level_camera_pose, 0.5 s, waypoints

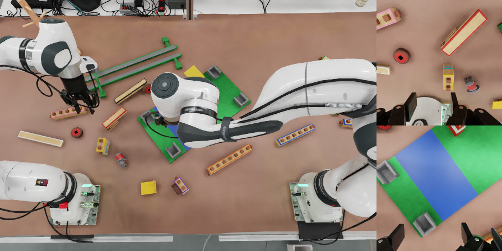R -51 828 318, 6 99 10, 100 -7 5, 87. L -428 832 379, -3 90 -43, 100 1 -5, 53. Camera 1036, -1 94 35, 100 1 0
R487707330506599510600493505087 L393708345497590457600501495053

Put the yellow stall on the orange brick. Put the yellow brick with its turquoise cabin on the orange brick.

R462726287500598520600498509087 L399729329497587451600500494053
